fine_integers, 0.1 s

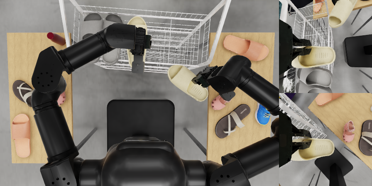R 319 -282 83, 1 6 -100, -71 70 3, 6. L 479 -14 140, 12 -14 -98, 8 99 -13, 7. Camera 301 7 1109, -6 1 -100, 1 -100 -1
31946,-28154,8338,-11977,28694,768,589,47930,-1375,14015,1122,30096,-2099,718

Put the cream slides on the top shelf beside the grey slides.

32289,-27930,8422,-11730,28717,734,0,49383,-1559,11116,2490,30249,-2790,0
